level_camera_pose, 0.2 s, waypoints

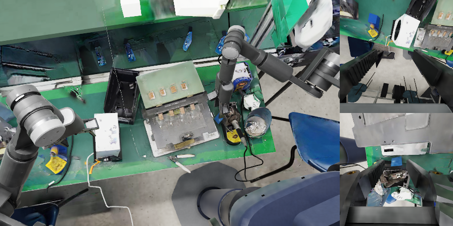R 201 1123 314, 4 95 -30, -24 30 92, 49. L -260 823 145, 1 100 -4, 93 1 38, 74. Camera 1226, 0 97 26, 100 0 0
R550781329504595470476530592049 L435706286501600496593501538074

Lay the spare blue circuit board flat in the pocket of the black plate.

R550782328504595470476530592048
